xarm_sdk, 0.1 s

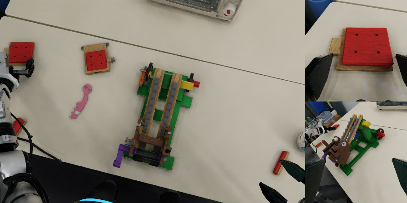R 206 -273 219, 53 81 -25, 67 -58 -46, 81. L 380 420 22, 85 21 -49, 24 -97 1, 81. Camera 143 -40 808, 25 6 -97, 23 -97 0
right.set_servo_cartesian([205.6, -273.2, 219.2, -118.4, -58.5, -8.5])
right.set_gripper_position(842)
left.set_servo_cartesian([380.0, 420.3, 21.7, 178.9, -60.4, 14.9])
left.set_gripper_position(839)

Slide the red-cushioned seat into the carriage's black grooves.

right.set_servo_cartesian([205.9, -273.2, 219.5, -118.1, -58.5, -8.8])
right.set_gripper_position(850)
left.set_servo_cartesian([380.1, 417.5, 15.7, 179.7, -59.8, 13.7])
left.set_gripper_position(847)
